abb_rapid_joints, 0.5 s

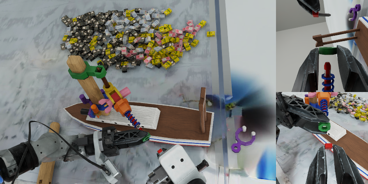R joints 10 -50 38 -12 27 -17 4, 217 -97 150, 71 63 -32, 66 -75 2, 9. L joints -39 32 -62 30 74 -26 39, 259 -50 143, 24 -97 -7, 16 10 -98, 21. Camera 0 -198 717, 53 25 -81, 14 -97 -21
T_ROB_R: MoveAbsJ [9.6,-49.9,37.7,-11.8,27.1,-17.2,4.0], vmax, fine, tool0;
T_ROB_R: g_MoveTo 8.9;
T_ROB_L: MoveAbsJ [-38.6,32.1,-62.0,30.0,74.2,-26.3,39.5], vmax, fine, tool0;
T_ROB_L: g_MoveTo 21.2;

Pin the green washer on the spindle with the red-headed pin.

T_ROB_R: g_MoveTo 0.0;
T_ROB_L: MoveAbsJ [-39.4,32.3,-61.9,31.2,74.0,-27.2,40.4], vmax, fine, tool0;
T_ROB_L: g_MoveTo 0.2;
